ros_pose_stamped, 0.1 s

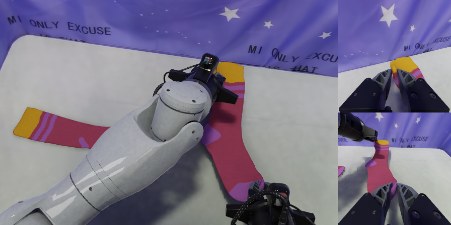R 340 -185 85, 78 5 -62, 5 -100 -1, 12. L 586 -62 88, 78 -22 -59, -28 -96 -1, 10. Camera 101 -44 798, 46 8 -88, 17 -99 0
right_pose: {position: {x: 0.3403, y: -0.1852, z: 0.0848}, orientation: {x: -0.899, y: -0.023, z: -0.437, w: 0.016}}
right_gripper: {position: 0.0122}
left_pose: {position: {x: 0.5863, y: -0.0622, z: 0.0880}, orientation: {x: 0.882, y: -0.128, z: 0.450, w: 0.058}}
left_gripper: {position: 0.0100}

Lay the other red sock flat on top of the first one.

right_pose: {position: {x: 0.3471, y: -0.1685, z: 0.0912}, orientation: {x: -0.893, y: -0.091, z: -0.438, w: 0.044}}
right_gripper: {position: 0.0051}
left_pose: {position: {x: 0.5691, y: -0.0086, z: 0.0916}, orientation: {x: 0.894, y: -0.060, z: 0.443, w: 0.029}}
left_gripper: {position: 0.0024}
